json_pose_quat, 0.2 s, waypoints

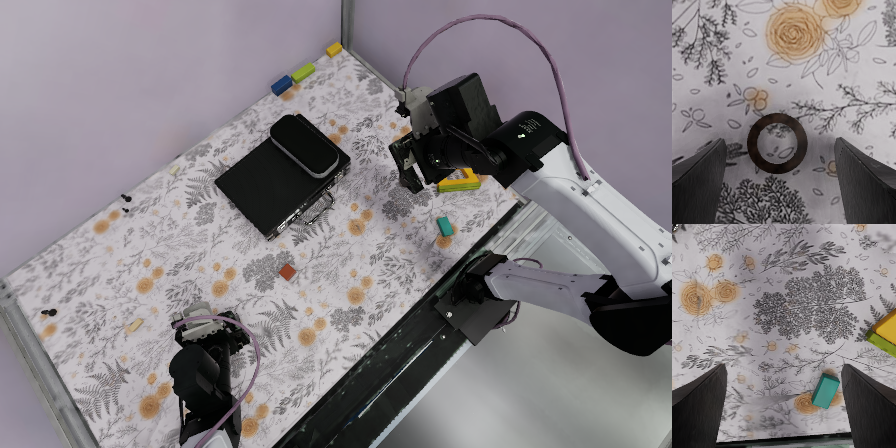R 269 -329 199, 54 -4 -84, -9 -100 -1, 71. L 334 182 22, 78 -28 -56, -34 -94 -1, 67. Camera 152 -10 765, 24 -20 -95, -66 -75 0
{"right": {"position": [0.269, -0.329, 0.199], "rotation": [0.009, 0.957, -0.047, 0.285], "gripper": 0.071}, "left": {"position": [0.334, 0.182, 0.022], "rotation": [0.079, 0.870, -0.155, 0.462], "gripper": 0.067}}

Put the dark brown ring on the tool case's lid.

{"right": {"position": [0.270, -0.329, 0.201], "rotation": [0.009, 0.957, -0.046, 0.288], "gripper": 0.070}, "left": {"position": [0.336, 0.184, 0.020], "rotation": [0.076, 0.871, -0.152, 0.461]}}
